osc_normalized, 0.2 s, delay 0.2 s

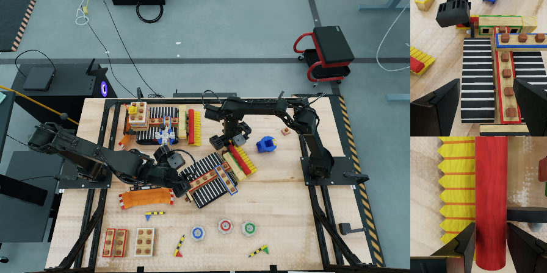R 123 -100 35, -26 -5 -96, -50 86 9, 27. L -28 82 184, 36 -61 -71, -86 -50 0, 49. Camera -304 19 1016, 43 -1 -90, -1 -100 0

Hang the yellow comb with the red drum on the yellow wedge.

[0.003, -0.004, -0.001, -0.001, -0.002, 0.004, 1.00, 0.000, 0.000, 0.000, 0.000, 0.000, 0.000, -0.25]
